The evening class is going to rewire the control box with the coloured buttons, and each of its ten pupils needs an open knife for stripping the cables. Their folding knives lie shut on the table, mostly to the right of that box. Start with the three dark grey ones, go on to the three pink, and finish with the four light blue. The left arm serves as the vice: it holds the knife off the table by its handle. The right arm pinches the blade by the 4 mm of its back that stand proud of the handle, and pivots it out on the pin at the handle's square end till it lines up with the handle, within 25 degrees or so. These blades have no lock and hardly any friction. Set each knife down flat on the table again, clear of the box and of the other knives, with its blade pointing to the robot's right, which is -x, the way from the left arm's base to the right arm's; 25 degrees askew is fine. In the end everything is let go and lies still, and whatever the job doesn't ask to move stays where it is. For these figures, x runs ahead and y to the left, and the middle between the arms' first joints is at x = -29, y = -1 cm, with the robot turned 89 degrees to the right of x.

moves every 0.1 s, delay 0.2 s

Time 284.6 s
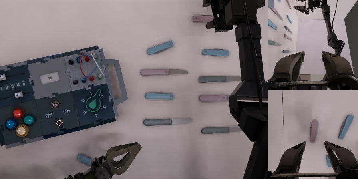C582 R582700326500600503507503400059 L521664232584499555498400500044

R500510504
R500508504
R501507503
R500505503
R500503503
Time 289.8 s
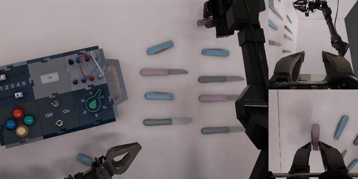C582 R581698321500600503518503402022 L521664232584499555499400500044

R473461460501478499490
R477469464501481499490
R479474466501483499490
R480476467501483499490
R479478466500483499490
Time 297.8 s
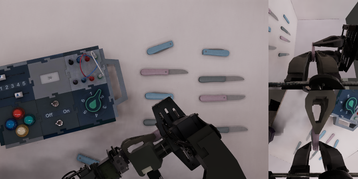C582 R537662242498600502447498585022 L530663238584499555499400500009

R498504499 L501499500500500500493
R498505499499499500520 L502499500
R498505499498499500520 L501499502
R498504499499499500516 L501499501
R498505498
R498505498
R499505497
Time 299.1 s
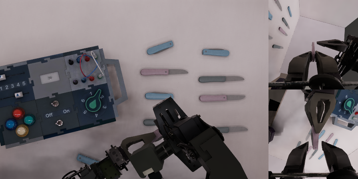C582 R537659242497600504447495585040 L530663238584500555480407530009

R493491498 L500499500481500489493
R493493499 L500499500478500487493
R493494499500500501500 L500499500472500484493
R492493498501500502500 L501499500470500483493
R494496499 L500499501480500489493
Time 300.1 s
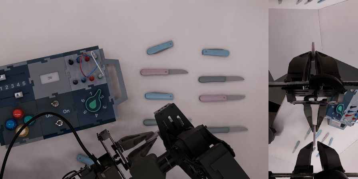C582 R535652241494599508447490584010 L531663238584502554446494584009

R496506499497500499500 L501498500
R496505499
R496505500
R496505500
R496505500
R497505500
R496505500
R497505500
R497505501
R497505500
R496505500
R496505500
R497504501
R497505500
R496505500
R497505500
R497505501
R497505501
R497505500
R497505500
R497505500
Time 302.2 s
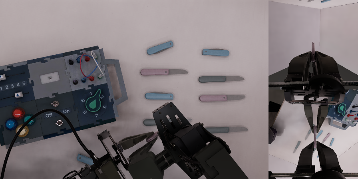C582 R534653241495600507447492584006 L531662237584501554446501584009

R497505500
R497505500
R497505500
R494508500
R492510501
R492514499496499499500
R495515500495499498500
R497515499495500497500
R497514499495500498500
R497513499495500498500
R497512499496499498500
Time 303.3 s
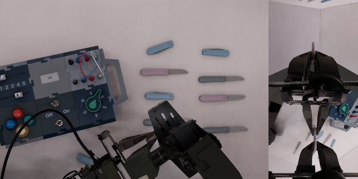C582 R533656241497600504447495584006 L531662237584501554446501584009

R497511500496499498500
R498512499496499498500
R497510499496500499495
R497508499497500499495
R497507499 L499498501
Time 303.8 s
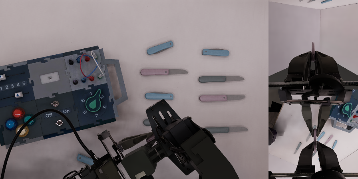C582 R533659241499600502447498585005 L531663237584502554446501584009

R497507498497500499500 L500496501
R497507498497499499500 L500496501
R497507499 L500497501
R498507498497500499500 L500496501
R498507499 L499497501
R497507498497499499500 L499497501
R498507498497500499500 L500496500
R498507498497499499500 L500497500
R498507498 L500497500
R497507498 L500498500
R497507499 L500497500
R497507498497500499500 L500497500
R497507498497500499500 L500497500
R497507498 L500498500
R497507499 L500497500
R497507498 L499498500
R498507499 L500498500
R497507499 L500498500
R497507498 L500498500
R498507499 L500498500
R498507499 L500498500
R498507498 L500498500
R497507498 L500498500
R497507499 L500498500
R497507499 L500498500
R498507498 L500497500
R497507498 L500498500
R497508498 L500498500
R498502498499499500508 L500498500
R498496499501500501500 L499498500
R499492500502500502500 L500498500
R501491501502500503500
R506490503503500502500 L499503500
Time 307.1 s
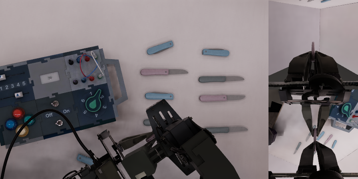C582 R533658241498600503447496585002 L531662238584500554446501584008

R508488505504500503500 L500505499
R512490508504500502500 L499507500498500503493
R515493509503500501500 L500508500498500503493
R510498507501500500516 L499508499498500503493
R506501504500501500516 L499507499
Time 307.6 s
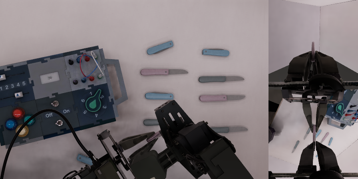C582 R535652243493599509446489584002 L531661238584499554446501584008

R502503502499500500510 L500506499
R500504500 L499506500
R500505500 L499505499
R499505500 L499505500
R499505500 L499505499
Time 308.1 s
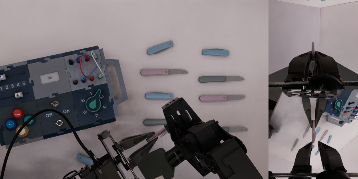C582 R538650244493599512447486583017 L531661238584500554446501584008

R496508498497500499500 L499505500
R493512495495500498500 L499505499
R490514495494500498500 L499506499
R490514494494500498500 L499505499
R491513494495500498500 L499505500
R491512495495500498500 L499505500
R492512496496499498500 L499505499
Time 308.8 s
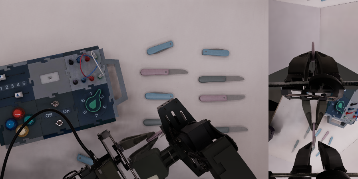C582 R536652243494599509447489584017 L531661238584500554446501584008

R492511496496499499500 L499505499
R492511496496500499500 L499505500
R493510496496500499500 L499506500
R495509497496500499495 L499505500
R497508497497500499495 L499505500
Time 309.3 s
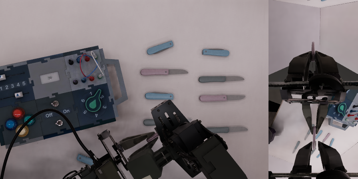C582 R534654242495600506447492584017 L531661238584500554446501584008

R497507497497500499495 L499505499
R497507498497500499495 L499505500
R497506498497500499495 L499505500
R498507498 L499506500
R497507498 L499505500
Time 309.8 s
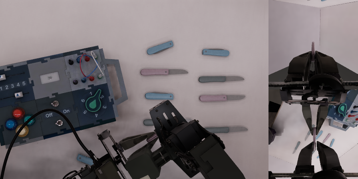C582 R534655241496600506447493584007 L531661238584500554446501584008

R497506498 L499505499
R498506498 L499506499
R497506498 L499505500
R497506499498499499496 L499506500
R497506499 L499505500
R497506498 L499505500
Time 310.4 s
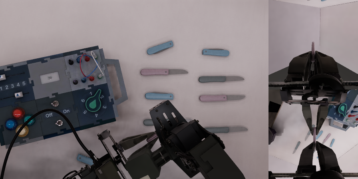C582 R534655241496600506447493584003 L531661238584500554446501584008

R497506498 L499505500
R497507498 L499505500
R497506498497499499508 L499505500
R497506499 L499505500
R497506498 L499505500
R497506499 L499505500
R497506499 L499505500
R497506499 L499506500
R497506499 L499505500
R496506499 L499505500
R497506499 L499505500
R497505499 L499504500
R497505499 L499504500
R497505499 L499504500
R496505499 L499504500
R497505499 L499504500
R497505499 L499503500
R497505499 L499504500
R497505499 L499504500
R497505499 L499504500
R497505499 L499504500
R497505499 L499503500
R497503499 L499503500
R497501499 L499502500
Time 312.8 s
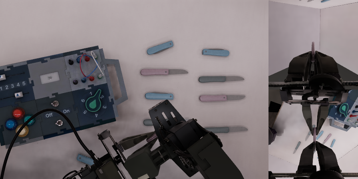C582 R534656241497600504447495584003 L531662238584501554446500584008

R497501499
R497501499
R498501499
R500497501501500501500
R503494503502500502500
R510489507504500503500 L499502500
R517486511505500503500 L499502499
R525488515505501501500 L499503499
R529492517505502500508 L499504500
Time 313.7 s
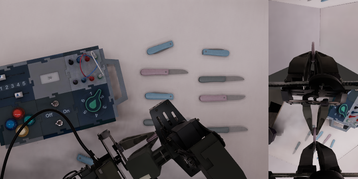C582 R534655242494600505446493584003 L531661238584501554446501584008

R533498519504502498500 L500502500
R535503520502503497500 L500502499
R532511518500502496508
R529516515498502496500
R523521512496501496500 L500498499
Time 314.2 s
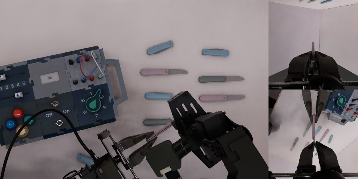C582 R543653247493599509446489583004 L531663238584502554446501584008

R518525508494501497500 L500498499
R511518505495501498500 L500498500
R507517502495501498500 L501498499
R504517501495500498500
R504517501495500498500
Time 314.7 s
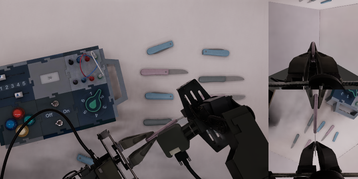C582 R550661252498600503446496584003 L531663238584502554446501584008

R504512501497500499500
R503509500498500499500
R502509499498500499500
R502510499497501499500
R501511498497500499500
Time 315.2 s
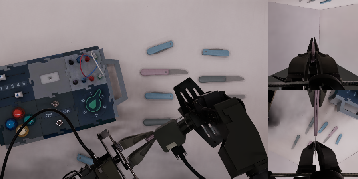C582 R550666252500600498446501584003 L531663238584502554446501584008

R501508498
R500507498498500499500
R500507497
R500506497498501499528
R500504497498500499528
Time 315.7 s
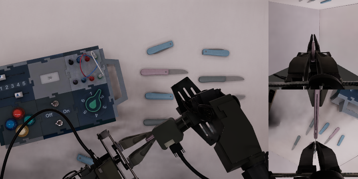C582 R550669252501600496446504584003 L531662238584502554446501584008

R500503497498500500517
R501502498
R501501499
hold
R501501499
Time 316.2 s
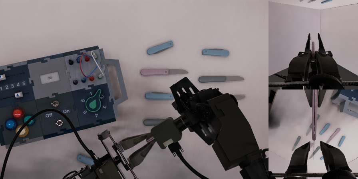C582 R549670252501600494446505584030 L531662237584502554446501584008

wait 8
R498490499503500500517
R496480498506501501517
R487469494508501502510 L500500500482500489493
R479467489509500503500 L500500500465500480493
R480476490506499502500 L500501500469500482493
R479486489504500502500 L500501500469500482493
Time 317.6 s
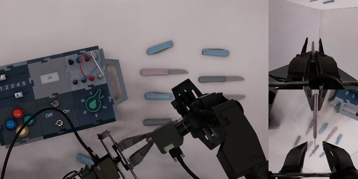C582 R547663251499600499447500585046 L531662237584502554447517583008

R479493489 L499502500466500481493
R478495488 L499502500467500482493
R482501489499499500500 L500502499469500483493
R487506491498499499500 L500502500471500484493
R491509493497500499500 L500502499475500486493
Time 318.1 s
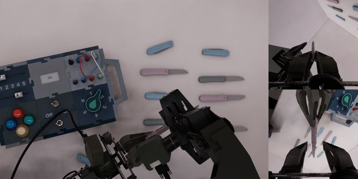C582 R539658246497600504447495584046 L531662238585501553462571560008

R492509494497500499500 L500502499479501489493
R494507495 L501502499485501492493
R494507495498500499500 L501501498480501490493
R495509496497500498500 L500502499474500486493
R496510496497500498500 L500501499470500483493
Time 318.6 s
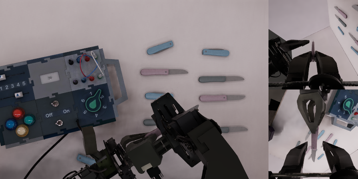C582 R536660244498600501446498584046 L531662238585501552480593530008

R496508497 L500500500477500487493
R497505498 L500501499488500493493
R498503498 L500500499496500498493
R498502498
R498502498
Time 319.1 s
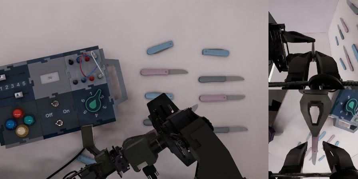C582 R535663243500600498446501584046 L531661238585500552500600499008

R499502498 L501501498
R499502498 L500501498
R498502498
R498502498
R498502498
R499502498
R499502497
R498502497
R499502497
R499502497
R499502497
R499502497
R499502497
R499502498
R499501499
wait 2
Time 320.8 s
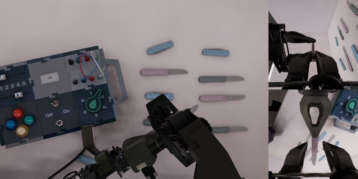C582 R535663243500600498446501584046 L531662238585501552500600498008

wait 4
R501497497500503500488
R501494496501506501488
R500494497501504501460
R501495498501502501465
R500497499501500501479
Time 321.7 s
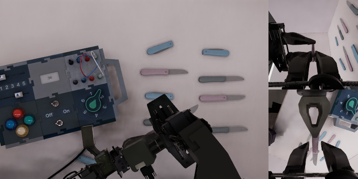C582 R535663243500600498450501586029 L531662238585501552500600498008

R500497499501500501482
R500497499501500501482
R500497499501500501482
R500497499 L499500502500500500523
R500497499 L499499501501500500523
R499497499 L500499501500500500517
R500497499
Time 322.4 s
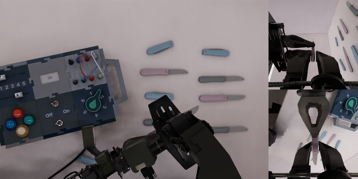C582 R535663242500600499450501587019 L531662237586501552500600499020

R500497499
R499497499
R499497499
R500497499 L500500501500500500515
R500497499 L499499501500500500515
R500497500 L500499500501500499508
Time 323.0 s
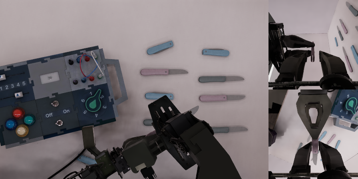C582 R535663242500600499450501587019 L531662237586501552500600498032

R500497500
R500497500
R500497500
R500497500 L488497493
R500497500 L476492486
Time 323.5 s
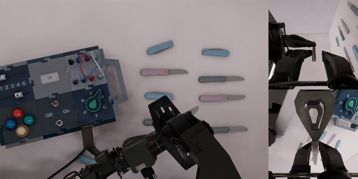C582 R535663242500600499450501587019 L531661237586500552501600499043

R500497500 L479490488
R504498502 L476489487
R510499504 L472488483
R514499506 L466487480
R512498505 L476491486
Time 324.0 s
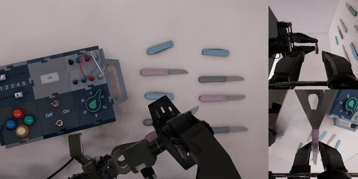C582 R535663242500600499450501587019 L523658232586500552501600499043

R513505501 L475493486
R514511497 L470494483
R517516497 L465492480
R514511498 L475495485
R509517492500506501490 L476497487
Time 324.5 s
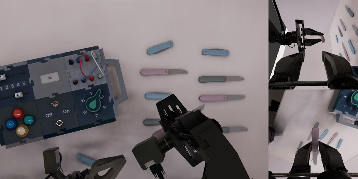C582 R540666243500600499450501587019 L511654224586499552501600499043

R506525485501511500490 L475498486
R505529482500512500490 L474498485
R502531482501512500490 L483499490
R499534482500513501490 L492501496
R498534483500512500490 L498503499
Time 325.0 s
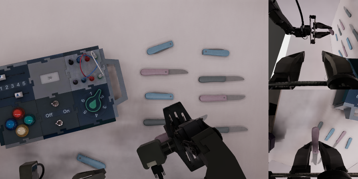C582 R544676239499600499461501592019 L500651218586499552502600500043

R499536484500512500490 L499504500
R499538485500512500490 L499504499
R499537487500512500490 L500504499
R499536490499513500490 L499505500
R500532493499512500490 L499504499
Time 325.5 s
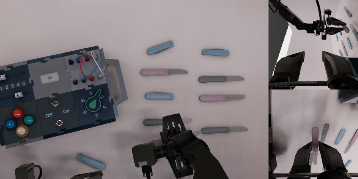C582 R544691233498600500481500598019 L499651217586498552502600500043

R501528494500511500490 L499504499
R501517496500506499490 L500504499
R501515497 L500504499
R501514497 L499505500
R502514497 L499505500
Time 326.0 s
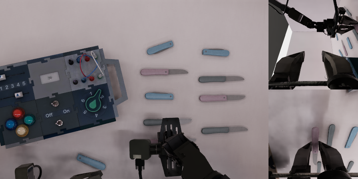C582 R543703231498600500497500600019 L499651217585498552502600500043

R501512498 L500505499
R502510497 L499505499
R502509497 L499505499
R502509497 L500504500
R502509498 L499505499
